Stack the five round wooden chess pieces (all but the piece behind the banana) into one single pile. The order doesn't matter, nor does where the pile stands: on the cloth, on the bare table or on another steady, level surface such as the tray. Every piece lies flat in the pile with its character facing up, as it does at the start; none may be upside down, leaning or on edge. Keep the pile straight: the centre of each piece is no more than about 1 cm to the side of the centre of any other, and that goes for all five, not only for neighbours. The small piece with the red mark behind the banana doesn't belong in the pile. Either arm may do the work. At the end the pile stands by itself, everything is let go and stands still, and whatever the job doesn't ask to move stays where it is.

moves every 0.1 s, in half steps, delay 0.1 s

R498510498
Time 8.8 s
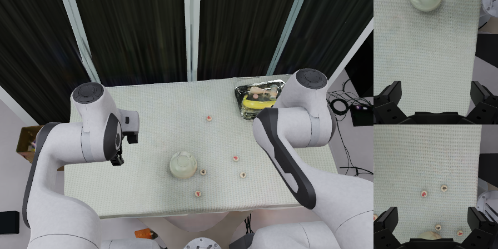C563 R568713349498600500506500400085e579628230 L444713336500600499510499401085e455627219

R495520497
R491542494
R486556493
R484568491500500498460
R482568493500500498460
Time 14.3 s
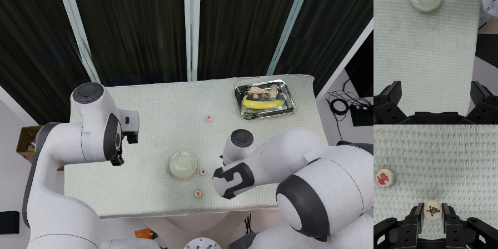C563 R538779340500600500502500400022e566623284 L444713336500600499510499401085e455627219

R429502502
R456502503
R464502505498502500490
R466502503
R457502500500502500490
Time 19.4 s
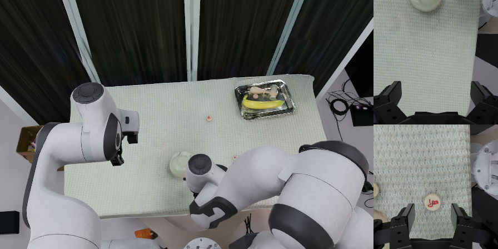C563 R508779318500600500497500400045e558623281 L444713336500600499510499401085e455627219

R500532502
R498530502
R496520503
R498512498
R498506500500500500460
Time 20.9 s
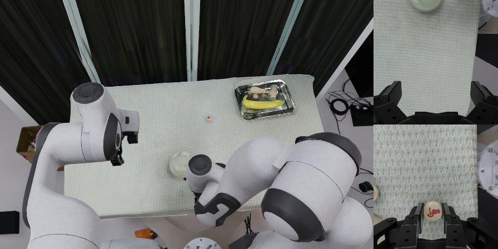C563 R509781320500600500497500400022e557625286 L444713336500600499510499401085e455627219

R513480556
R512490551
R508496541
R504498530
R506498531
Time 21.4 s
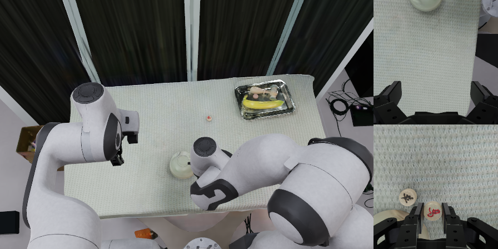C563 R512776333500600500497500400022e560623284 L444713336500600499510499401085e455627219

R507498527
R504500518
R501502514
R503502514
R503504516
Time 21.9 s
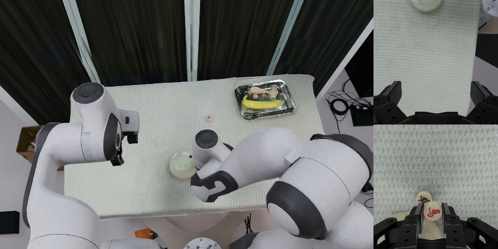C563 R513776338500600500497500400022e561624287 L444713336500600499510499401085e455627219

R503504516
R503502514
R502502512
R501500504
hold
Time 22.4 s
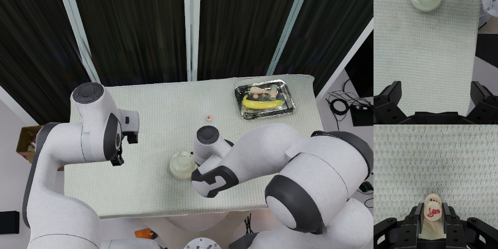C563 R514777341500600500497500400022e561625289 L444713336500600499510499401085e455627219

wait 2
R500508500
R500516500
R500520502
R498516502
R498506502500500502523
R498502500500500502523
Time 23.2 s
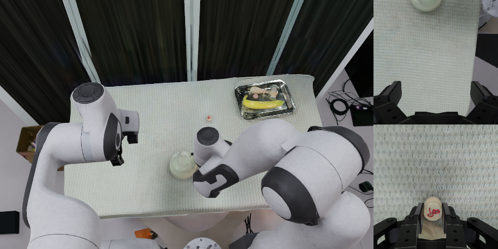C563 R514780341500600500498500400022e560626292 L444713336500600499510499401085e455627219

R500502500500500500523
R500502500500500500516
R498490500500500500507
R498478500
R518468507
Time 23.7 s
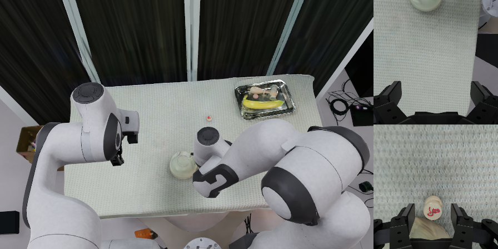C563 R514778341500600500498500400045e561625291 L444713336500600499510499401085e455627219

R538468515
R560488523
R562502526
R556508524
R554508524
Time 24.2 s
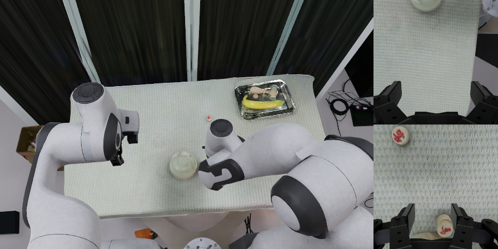C563 R526775346500600500498500400045e564623286 L444713336500600499510499401085e455627219

R556510526
R560512527
R536508517
R525508513
R525506513
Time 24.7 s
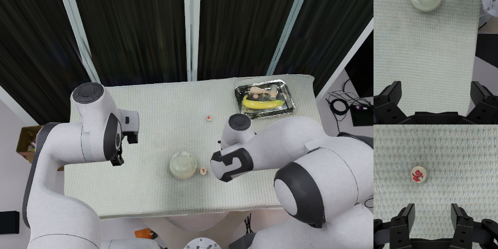C563 R539777352500600500498500400045e567624290 L444713336500600499510499401085e455627219

R536508517
R530506516
R516504509
R514504507
R514504507
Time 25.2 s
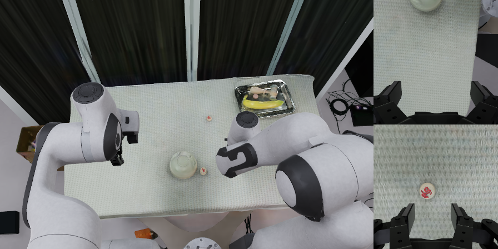C563 R545778355500600499498499400045e569624291 L444713336500600499510499401085e455627219

R514504507
R512504508
R514504507
R514504507
R507504505
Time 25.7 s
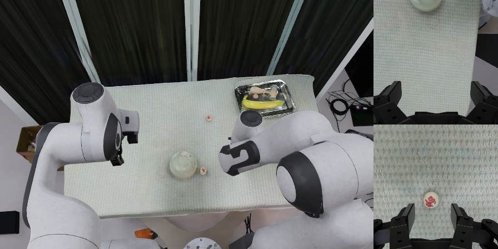C563 R549778357500600499497499400045e569625293 L444713336500600499510499401085e455627219

hold
hold
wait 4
R500512500
R500522500
R500530502
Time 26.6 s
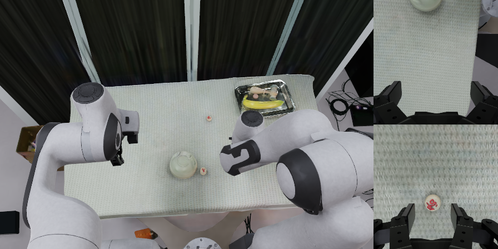C563 R549780357500600500498500400045e569625295 L444713336500600499510499401085e455627219

R501528504
R500520502
R500512500
R500504500500500500460
R500500502500500500460
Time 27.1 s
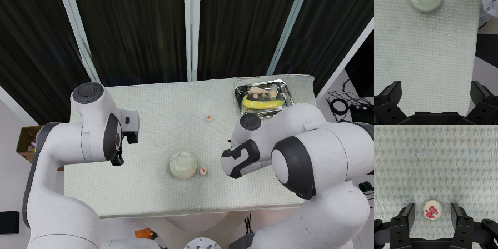C563 R549786357500600500498500400042e569628301 L444713336500600499510499401085e455627219

R500500500500500500460
R500502500500500500467
R500500500500500500476
R502502500500500500478
R500490500500500500478
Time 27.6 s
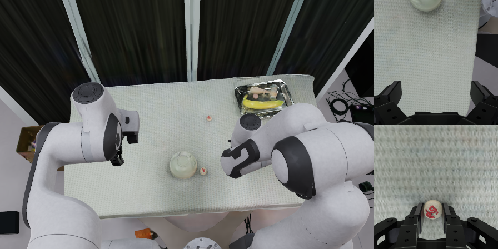C563 R549785357500600500498500400022e569627299 L444713336500600499510499401085e455627219

R500478500500500500478
R486460493
R472450483
R452460473
R443474469
R445486470
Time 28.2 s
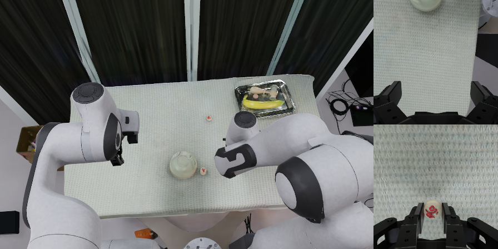C563 R541777354500600500498500400022e568624290 L444713336500600499510499401085e455627219

R445488472
R444488473
R439492469
R464494481
R473494487
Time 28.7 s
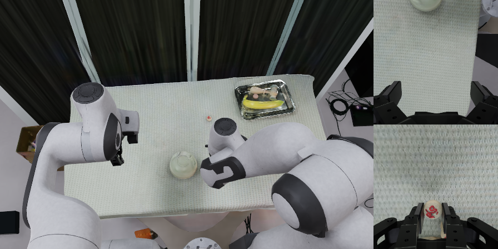C563 R526774347500600500498500400022e564623286 L444713336500600499510499401085e455627219

R473494487
R462496483
R471496485
R486498493
R488500492
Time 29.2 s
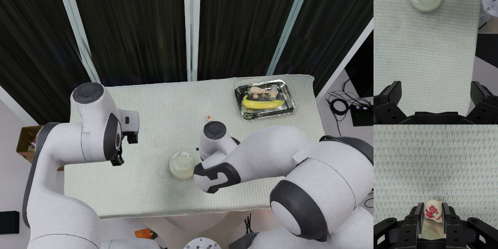C563 R518773343500600500498500400022e563623285 L444713336500600499510499401085e455627219

R486502493
R484502493
R487502496
R489500494
R489500494
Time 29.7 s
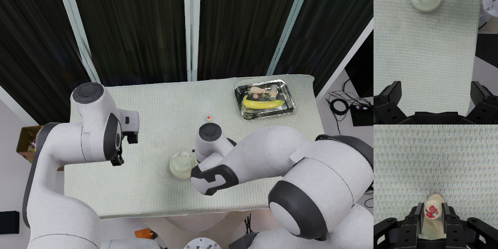C563 R515774342500600500498500400022e562624286 L444713336500600499510499401085e455627219

R493500495
hold
hold
hold
R502508500
R502516502
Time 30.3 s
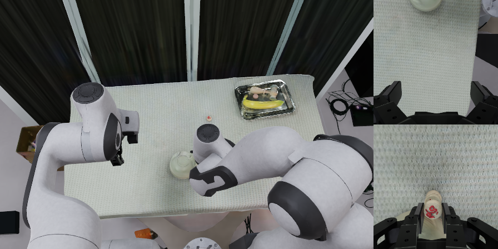C563 R514774341500600500498500400022e561624286 L444713336500600499510499401085e455627219

R500518502
R500512502
R500504500502500500523
R500502500502500500523
R500502500500500500523
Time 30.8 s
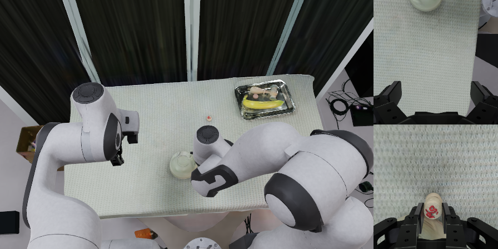C563 R514777341500600500498500400026e561625289 L444713336500600499510499401085e455627219

R500502500500500500516
R500488500500500500507
R500476500
R504462518
R507458535
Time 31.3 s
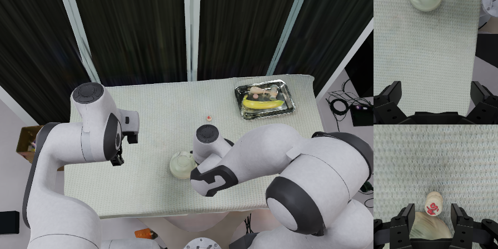C563 R514774342500600500498500400045e561624288 L444713336500600499510499401085e455627219

R509478557
R509498567
R507510568
R507510568
R507506566
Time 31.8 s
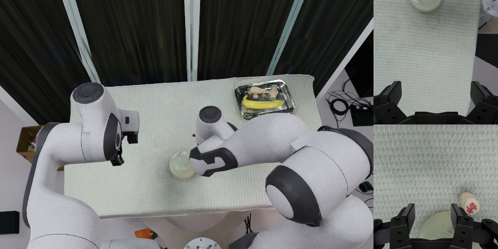C563 R516771358500600500497500400045e562626292 L444713336500600499510499401085e455627219

R507510568
R505510546
R505508546
R505506554
R509510574
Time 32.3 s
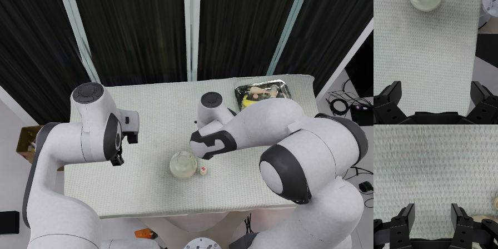C563 R517773372500600500497500400045e562630302 L444713336500600499510499401085e455627219

R506512550
R502508542
R502504551
R509508574
R508512549
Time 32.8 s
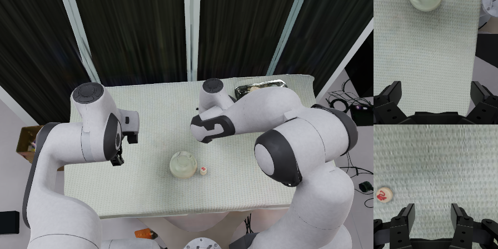C563 R519776388500600500497500400045e562635311 L444713336500600499510499401085e455627219

R503508536
R500502533
R502502542
R505506534
R500504520
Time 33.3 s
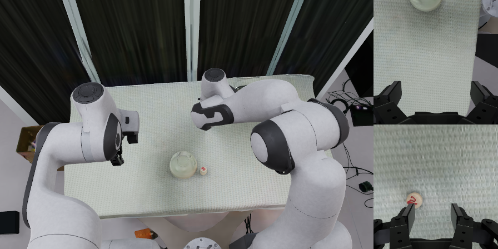C563 R521778399500600500497500400045e562641318 L444713336500600499510499401085e455627219

R499502516
R501500516
R503502516
R501502514
R501502514
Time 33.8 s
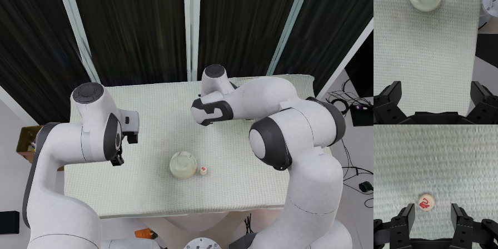C563 R521779404500600500497500400045e561643321 L444713336500600499510499401085e455627219

R501500514
R502500510
hold
hold
hold
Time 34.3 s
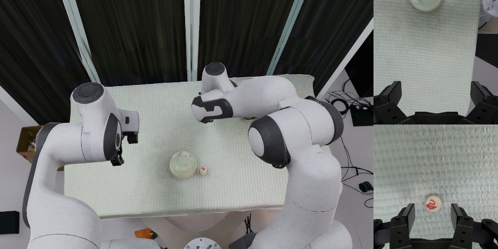C563 R521779406500600500497500400045e561645323 L444713336500600499510499401085e455627219

hold
R498510500
R498520498
R496530501
R498530502
R499518504
R500510502
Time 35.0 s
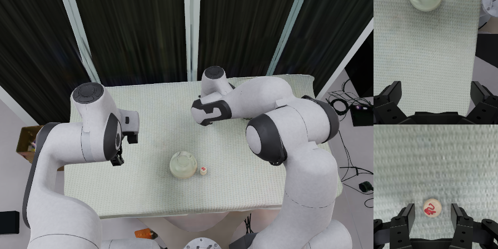C563 R521785405500600500498500400045e561647325 L444713336500600499510499401085e455627219

R500504502500500500460
R500504500500500500460
R498502500500500500460
R498500502500500500467
R498500502500500500476
